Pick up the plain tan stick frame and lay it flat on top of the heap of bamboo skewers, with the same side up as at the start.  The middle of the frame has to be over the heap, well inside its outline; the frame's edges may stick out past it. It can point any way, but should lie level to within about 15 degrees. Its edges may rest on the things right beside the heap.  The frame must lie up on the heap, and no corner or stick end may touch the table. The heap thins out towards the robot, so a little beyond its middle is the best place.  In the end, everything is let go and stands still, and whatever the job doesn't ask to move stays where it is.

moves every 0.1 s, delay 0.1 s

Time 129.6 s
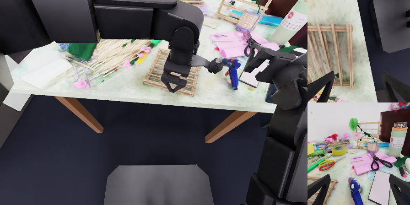C561 R581561323514511598598510485099e578607217 L520587316499600500467499406081e445519310

B520497500
B520498500
B520498500
B520498500
B520498500
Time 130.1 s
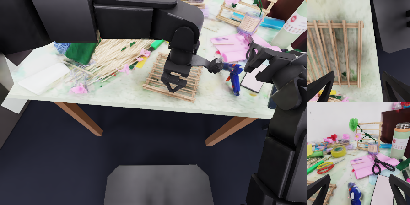C561 R581561323514511598598510485099e579607217 L520587316499600500467499406081e445519310

B520497500
B520497500
B520497500
B520497500
B520498500
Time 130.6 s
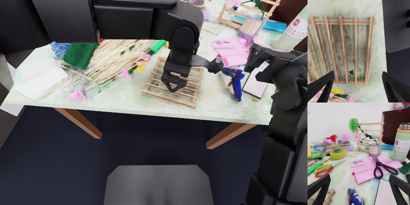C561 R581561323514511598598510485099e578607217 L520587316499600500467499406081e445519310

B520498500
B520498500
B521498500
B521497500
B520497500
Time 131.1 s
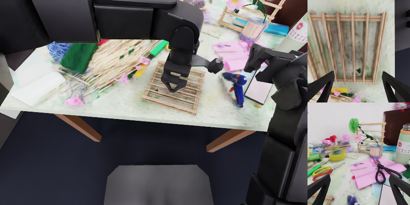C561 R581561323514511598598510485099e578607217 L520587316499600500467499406081e445519310

B520497500
B520497500
B520498500
B520498500
B520498500
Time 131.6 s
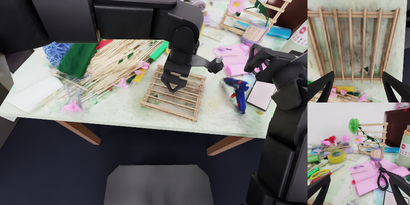C561 R581561323514511598598510485099e578607217 L520587316499600500467499406081e445519310

B520498500
B520497500
B515498500
B510498500
B506498500
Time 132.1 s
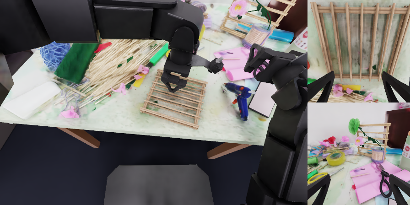C561 R581561323514511598598510485099e578607216 L520587316499600500467499406081e445519310

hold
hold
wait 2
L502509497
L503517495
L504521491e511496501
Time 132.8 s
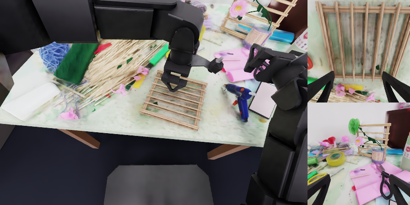C561 R581561323514511598598510485099e578607217 L520588316500600501467501406081e445519310

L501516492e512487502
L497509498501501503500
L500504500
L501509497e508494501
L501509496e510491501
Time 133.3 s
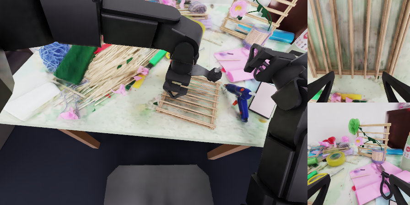C561 R581561323514511598598510485099e578607217 L522595314501600500468500405081e449518311

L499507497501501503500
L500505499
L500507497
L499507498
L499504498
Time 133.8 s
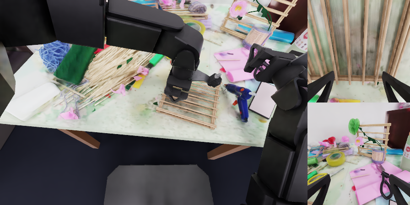C561 R581561323514511598598510485099e578607217 L523598313500600501467501406081e452517311

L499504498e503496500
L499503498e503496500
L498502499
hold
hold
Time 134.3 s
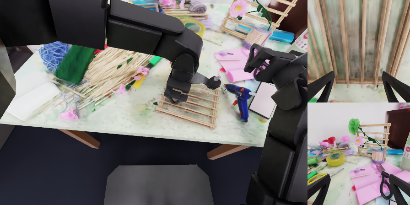C561 R581561323514511598598510485099e578607217 L523599312500600500467500406081e453517311

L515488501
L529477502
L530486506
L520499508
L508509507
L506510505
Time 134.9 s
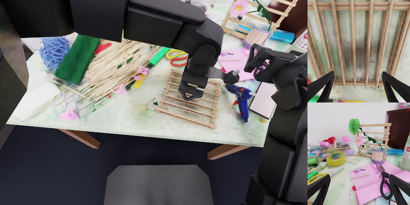C561 R581561323514511598598510485099e578607217 L532594312499600501466500406081e462514311

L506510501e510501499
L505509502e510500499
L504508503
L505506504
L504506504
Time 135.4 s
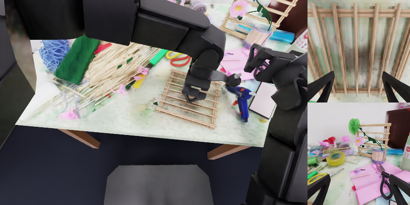C561 R581561323514511598598510485099e578607217 L535597313500600500466500406081e465515311

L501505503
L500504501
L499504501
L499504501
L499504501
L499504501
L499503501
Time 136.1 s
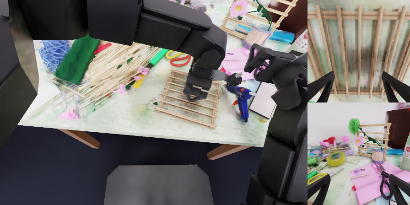C561 R581561323514511598598510485099e578607217 L536598313499600501467500406081e467515311

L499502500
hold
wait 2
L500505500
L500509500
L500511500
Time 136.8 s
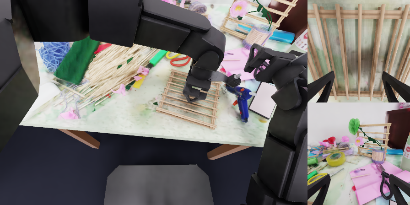C561 R581561323514511598598510485099e578607217 L536600313500600501467501406081e467516311

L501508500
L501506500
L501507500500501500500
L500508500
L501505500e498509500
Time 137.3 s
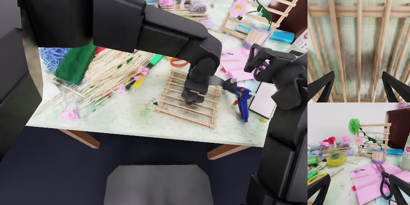C561 R582561323514511598598510485099e578607217 L536604313500600500466500406081e467519311

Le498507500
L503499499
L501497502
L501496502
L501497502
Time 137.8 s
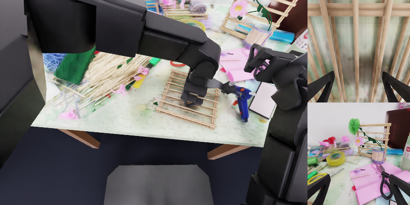C561 R582561323514511598598510485099e578607217 L536606313499600500466500406081e467522311

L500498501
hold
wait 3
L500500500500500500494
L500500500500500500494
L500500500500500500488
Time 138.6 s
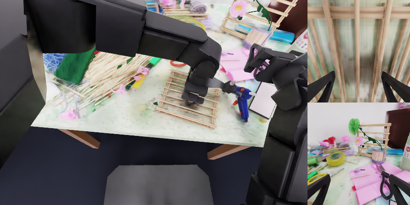C561 R582561323514511598598510485099e578607217 L536605313499600500466500406077e467522311

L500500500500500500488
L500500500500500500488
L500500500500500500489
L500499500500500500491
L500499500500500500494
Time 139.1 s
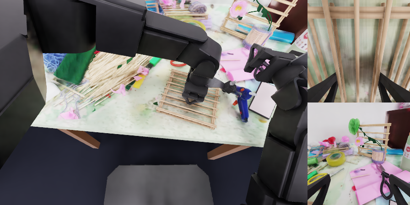C561 R582561323514511598598510485099e578607217 L536605313499600500466500406063e467522311

L500500500500500500494
L500500499500500500504
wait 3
L499477500
L497455502
L484449515502499498500
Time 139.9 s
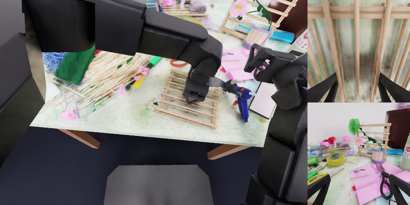C561 R582561323514511598598510485099e579607217 L536601312498600498467498406063e466520311

L470458525502496499500
L462480526500494500500
L466493523501495500500
L469499520500496500500e479489498
L480499513e489488498
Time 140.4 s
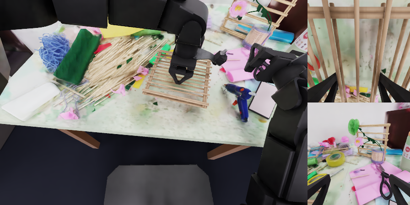C561 R582561323514510598598510485099e578607217 L523588322500600499472499404063e453510310

L475498518502496502500
L472499521500495501500
L463500528500494501500
L474500523501494501500
L475499522502495501500
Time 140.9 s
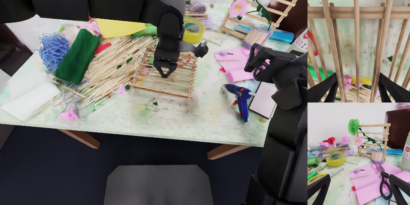C561 R582561323514510598598510485099e578607217 L512588329500600498476499403063e446507309

L472499523502496501500
L463499529502493501500
L472498523502494501500
L474498521501495501500
L472498522501496501500
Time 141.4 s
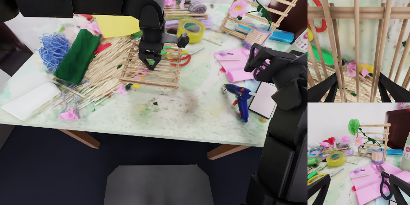C561 R582561323514510598598510485099e578607217 L501588338501600499482499402063e439507308

L463499529502493502500
L471499523501494502500
L473499522501495501500
L471499522501495501500
L462499528502493502500
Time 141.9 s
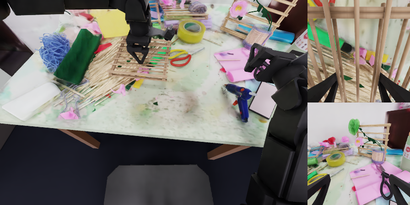C561 R582561323514510598598510485099e578607217 L491588346501600499486499401063e435507307

L470500521501494501500
L472502520501494501500e491507498
L471504520500496501500
L468505523500493500500
L472505518501493501500
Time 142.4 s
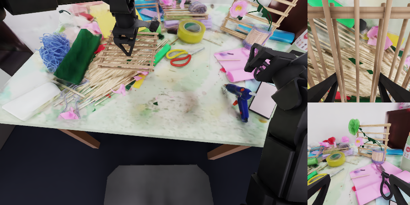C561 R582561323514510598598510485099e578607217 L479587355500600500491500400063e433508307

L481510512501496500500
L488515507
L490518504
L492514504
L494509505
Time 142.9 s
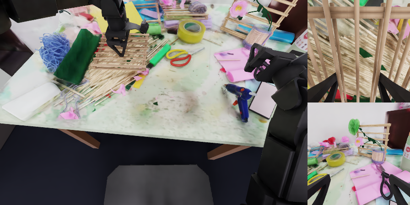C561 R582561323514510598598510485099e578607217 L472593359500600501494501400063e432512307

L496507505
L498508503
L500509502
L501509502
L501507502
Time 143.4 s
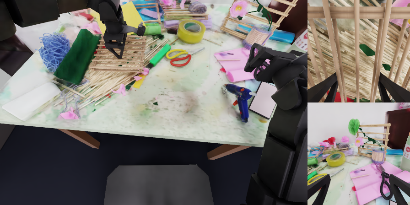C561 R582561323514510598598510485099e578607217 L469596361500600501496501400063e432514307

L501504502
L502502501
L503501501
L503501500
L503501500
L503501500
L503501500
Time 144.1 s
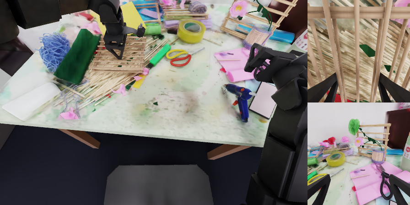C561 R582561323514510598598510485099e578607217 L469597361500600501496501400063e433515307

hold
hold
hold
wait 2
L500500500500500500519
L499500500500500500519
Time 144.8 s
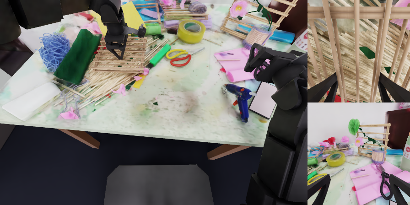C561 R582561323514510598598510485099e578607217 L469598361500600501495501400066e433515307

L500500500500500500513
hold
hold
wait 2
L500477499
L500455499
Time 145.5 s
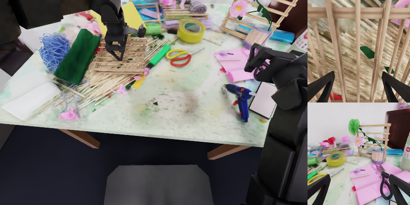C561 R582561323514510598598510485099e578607217 L469597361500600500496500400080e432514307

L499444488
L494445474
L492474473499503501500
L497496484498504501500
L500505492
